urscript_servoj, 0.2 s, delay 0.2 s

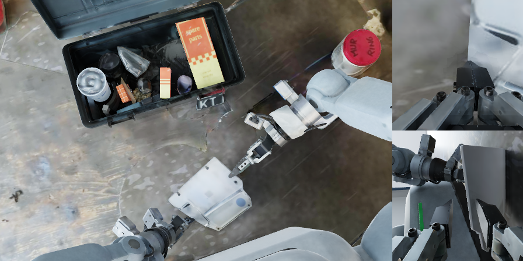R joints -33 40 -51 68 69 -36 -68, 211 -104 166, -35 89 -30, 18 -25 -95, 27. L joints 30 -48 86 -93 -145 -15 -5, 137 27 9, 9 -54 -84, 54 -68 50, 0. Camera 156 9 1358, 15 -5 -99, -34 -94 0
servoj([-0.5844, 0.7053, -0.8912, 1.1925, 1.1978, -0.6248, -1.1797]) # right
rq_move(188) # right
servoj([0.5258, -0.8366, 1.4928, -1.6278, -2.5305, -0.2678, -0.0845]) # left
rq_move(255) # left

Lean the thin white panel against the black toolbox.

servoj([-0.5424, 0.6230, -0.9487, 1.3933, 1.3055, -0.6281, -0.9802]) # right
rq_move(160) # right
servoj([0.5259, -0.8373, 1.4922, -1.6276, -2.5299, -0.2688, -0.0851]) # left
